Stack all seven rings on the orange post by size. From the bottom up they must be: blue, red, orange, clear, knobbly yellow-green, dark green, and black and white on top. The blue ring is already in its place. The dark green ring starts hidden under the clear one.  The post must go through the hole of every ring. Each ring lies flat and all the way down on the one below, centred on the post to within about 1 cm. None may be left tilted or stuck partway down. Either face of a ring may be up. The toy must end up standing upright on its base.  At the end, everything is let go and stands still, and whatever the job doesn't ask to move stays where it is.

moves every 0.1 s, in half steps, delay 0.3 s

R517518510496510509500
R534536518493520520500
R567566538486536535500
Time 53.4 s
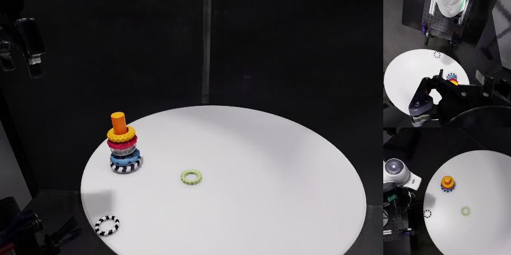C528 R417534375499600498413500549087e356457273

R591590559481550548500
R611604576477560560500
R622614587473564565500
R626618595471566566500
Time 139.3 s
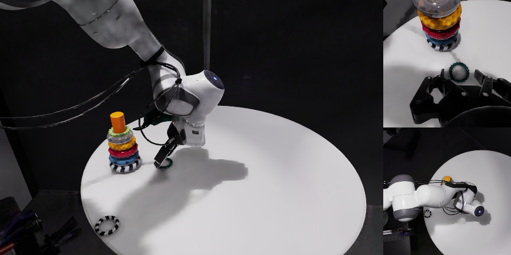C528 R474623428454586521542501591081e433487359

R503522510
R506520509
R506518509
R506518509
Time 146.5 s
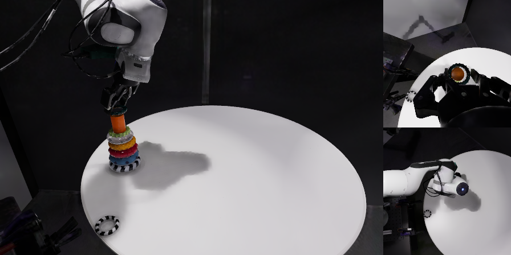C528 R440576430455587522543500590065e405454338

R500508500
R500516500
R500522500
R502528501
R502538501
R503548502
R503556502
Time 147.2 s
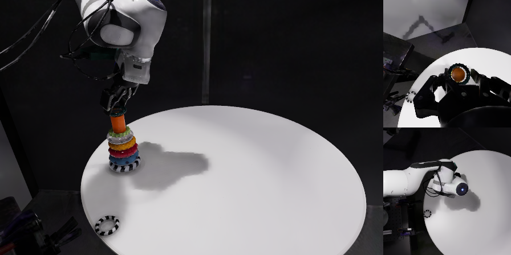C528 R440578430455587522543500590065e405454338

R503562502
R503556502
R502546501
R503534502
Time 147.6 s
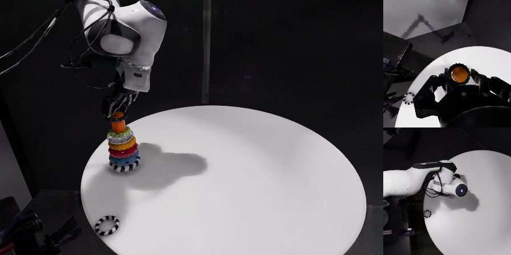C528 R440582429455587522543499590065e406456340

R502524504
R502514504
R502508504
R502506504
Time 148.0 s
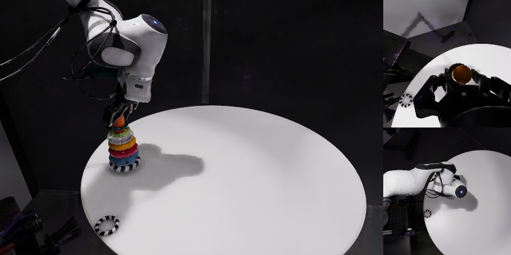C528 R440590429455587522543500590065e409458343

R502506504
R502506504
R502506504
R503506502
R503504502
R502502504
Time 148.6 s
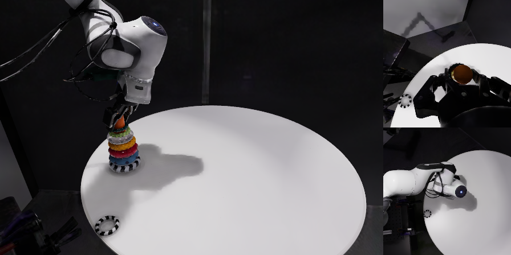C528 R440590429455587522543500590065e409458344

R502500504
R502498504
hold
hold
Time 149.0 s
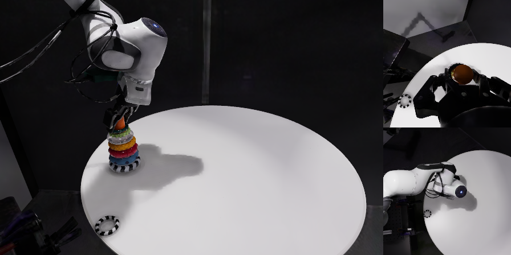C528 R440591429455587521543500590065e409459344

hold
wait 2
R498500499499500502517
R498500499499500502517
R498500499499500502517
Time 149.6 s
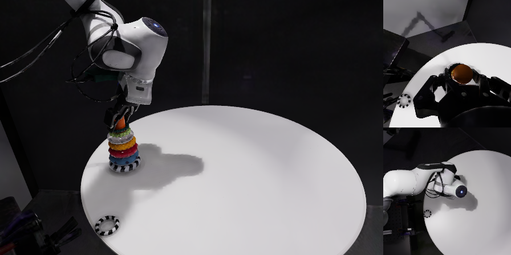C528 R440591430455587522543500590065e409459345

R498498499499500502511
hold
hold
hold
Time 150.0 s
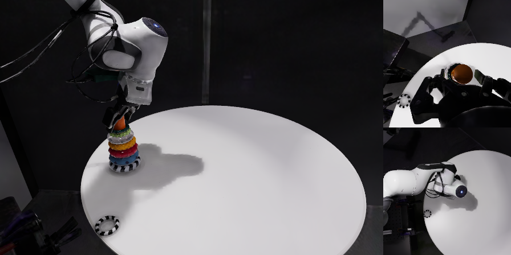C528 R440591430455587522543500590082e409459345

hold
hold
hold
hold
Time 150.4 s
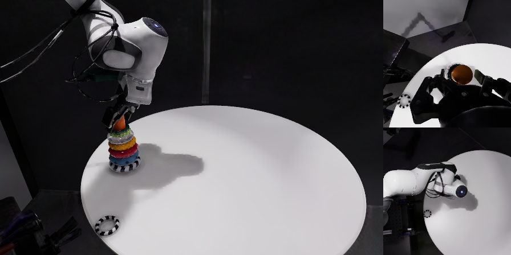C528 R440591430455586521542500591082e409459345

R524498488
R548496476
R570502450
R584508425
R563530387
R534546358498494496500
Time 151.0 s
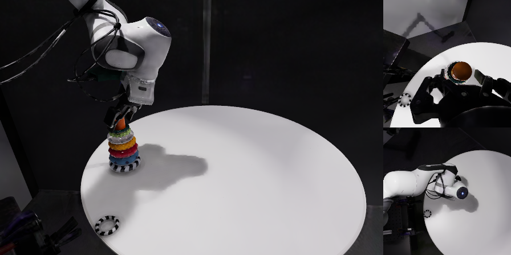C528 R443590428454586522544500590082e410459344

R504560338498494496500
R487562328498494496500
R481556326499494494500
R481548326500496493500
